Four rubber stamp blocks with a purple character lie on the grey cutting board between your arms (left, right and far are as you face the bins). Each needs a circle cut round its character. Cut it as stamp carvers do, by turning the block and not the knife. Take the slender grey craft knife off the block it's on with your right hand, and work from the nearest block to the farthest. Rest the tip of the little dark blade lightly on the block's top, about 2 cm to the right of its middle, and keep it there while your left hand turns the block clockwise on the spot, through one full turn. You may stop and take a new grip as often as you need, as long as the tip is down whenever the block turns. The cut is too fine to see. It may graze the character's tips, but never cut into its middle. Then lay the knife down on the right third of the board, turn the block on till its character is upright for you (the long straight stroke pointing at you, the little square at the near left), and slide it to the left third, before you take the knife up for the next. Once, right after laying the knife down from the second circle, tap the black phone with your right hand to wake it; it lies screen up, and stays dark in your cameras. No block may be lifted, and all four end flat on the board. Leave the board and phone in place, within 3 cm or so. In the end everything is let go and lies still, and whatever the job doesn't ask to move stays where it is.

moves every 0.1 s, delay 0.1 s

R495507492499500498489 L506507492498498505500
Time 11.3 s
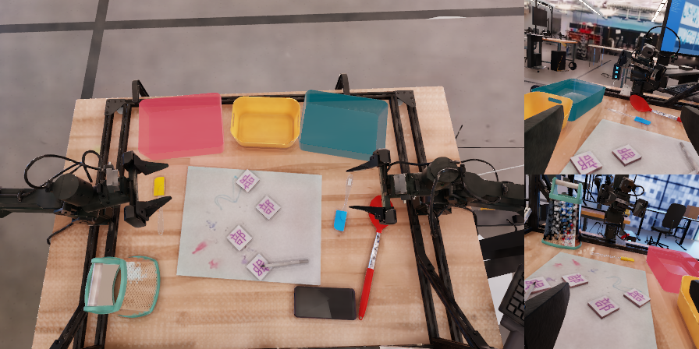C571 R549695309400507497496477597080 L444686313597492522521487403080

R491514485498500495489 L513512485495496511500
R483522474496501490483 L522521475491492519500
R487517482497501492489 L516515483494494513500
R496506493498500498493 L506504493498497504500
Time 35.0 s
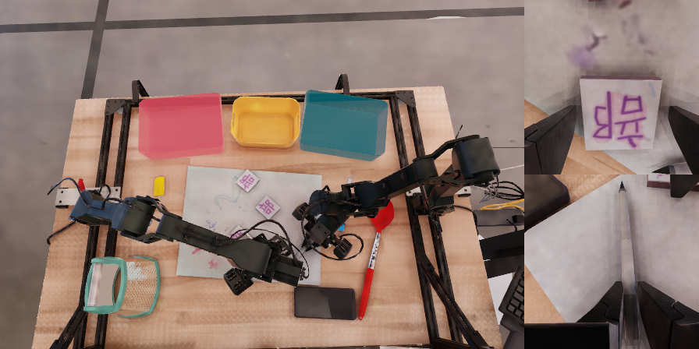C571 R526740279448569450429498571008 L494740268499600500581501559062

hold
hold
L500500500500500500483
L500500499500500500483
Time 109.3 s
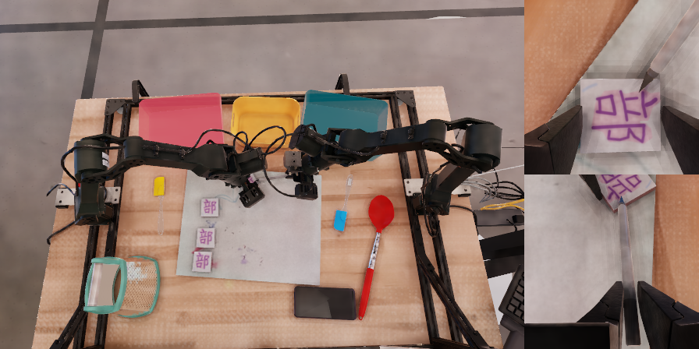C571 R515729330448585499498500600008 L486740330528595512537501407053

L500499499501547500490
L500500499501547500490
L500500499501547501490
R500500500 L501499500501547501490
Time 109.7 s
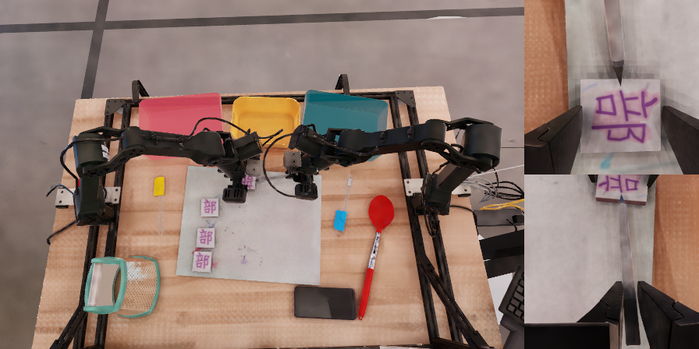C571 R515729330448585499498500600008 L486739330529595493472501404053

R501501500500500499493 L500500499501548500490
L500500500501539500490
R500501501 L500500499500530500490
L500500500500515500490
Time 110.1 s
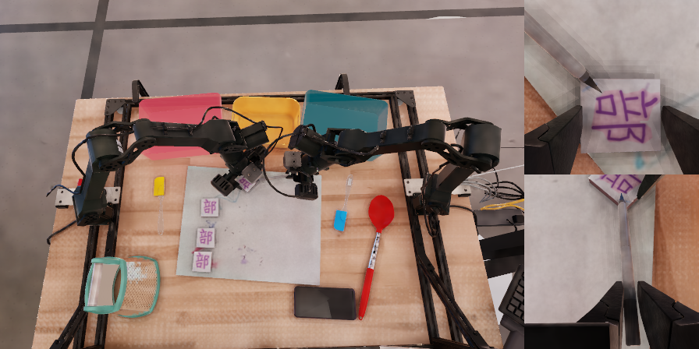C571 R515730330448586499498500600008 L486739330521595478426501433053

L501499500500505500490
hold
hold
hold
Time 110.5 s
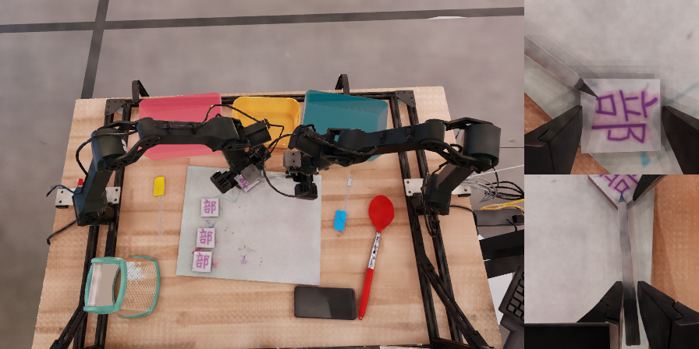C571 R515730330448586499498500600008 L486739330520595477423500436053

hold
R503495499
R506490499
R512492494501507502493
R514496488502514506493
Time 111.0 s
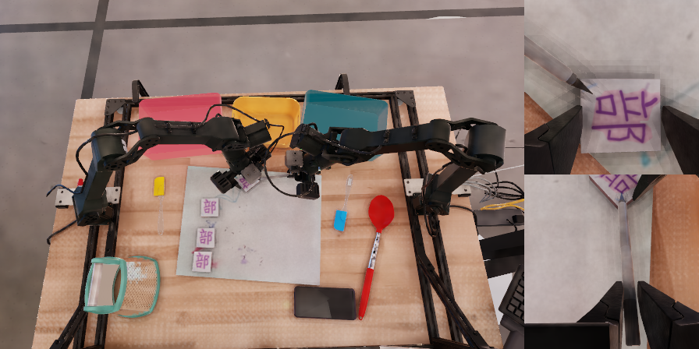C571 R518727329448585500500499600008 L486739330520595477423501436053

R515505481503525510493
R516511476505531512493
R517514474505534513493 L499500500500500500519
R517513475505534514493 L500500500500500500519
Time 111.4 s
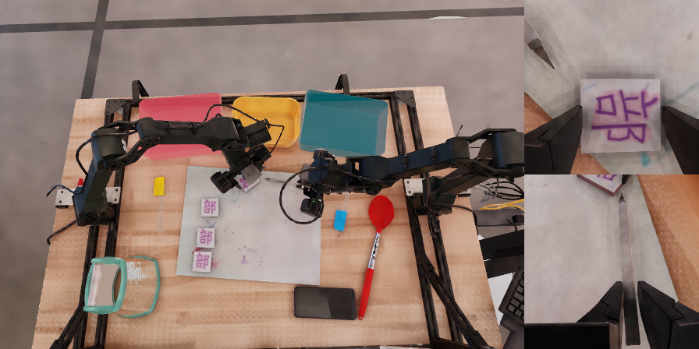C571 R524731320441576528538495592008 L486739330520595477423501436056

R515514477505530513493 L500497500501488501514
R514515479504527511493 L500493500503476503500
R508516488503516506493 L499494500504459506500
R502516495501507503493 L499496500504449508500
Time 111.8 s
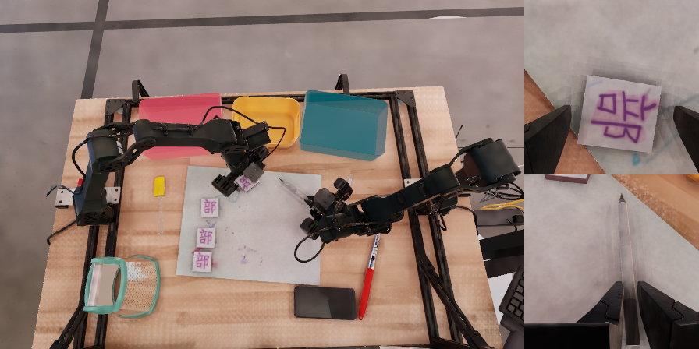C571 R530737313446565554570499572008 L486737330521597487445501417070

R499512499 L499499500502445509500
R500507500 L500500501501445509500
R500503500 L500503501499446510500
R501502500 L499505500497445510500
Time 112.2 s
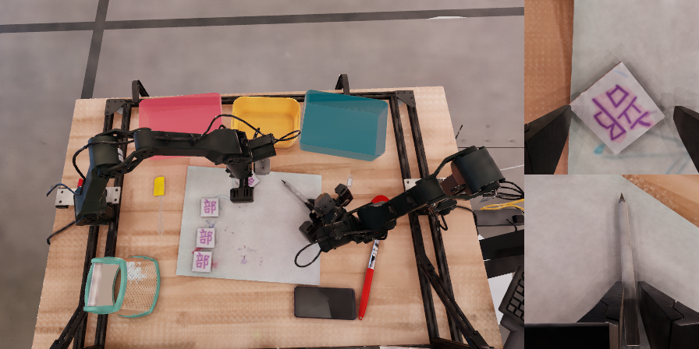C571 R529740312446564554570499572008 L486737330511599502519500402070

L499507500496455508500
L499509500496465506500
L500506500498483503492
L500503500499495501492
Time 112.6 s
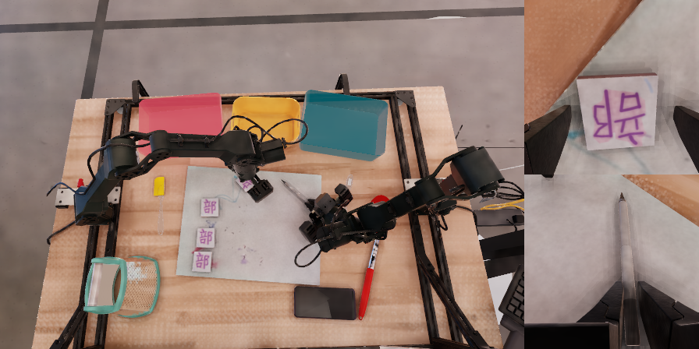C571 R529740312446564554570499572008 L486740330500600501565501424068

L500501500500500500494
hold
hold
hold
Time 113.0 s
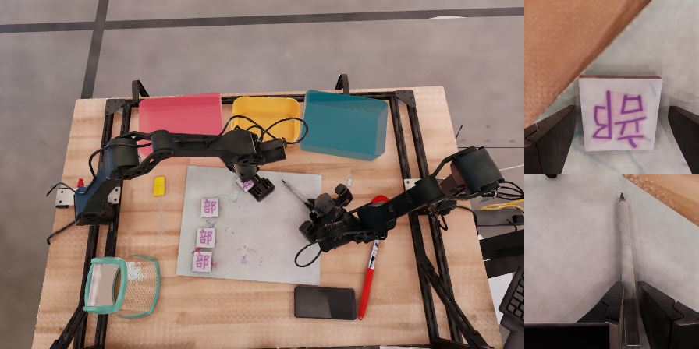C571 R529740312446564554570499572008 L486740330500600501564500423062

hold
L501500500500500500482
L500500500500500500482
L501500500500500499489
